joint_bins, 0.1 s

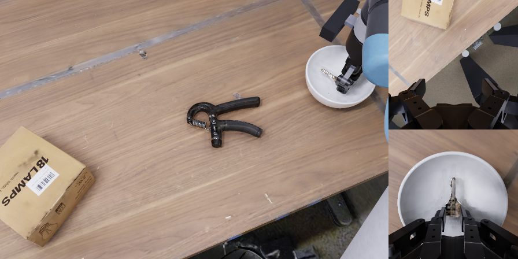R joints -219 -72 118 -137 -90 -68, 474 -467 53, 0 -1 -100, 48 -88 1, 22. L joints -204 -116 117 -89 -91 17, 323 251 305, -4 0 -100, -66 -75 2, 85. Camera 149 15 802, 41 -18 -89, -40 -92 0

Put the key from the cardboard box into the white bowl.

128 128 128 128 128 128 11 128 128 128 128 128 128 255
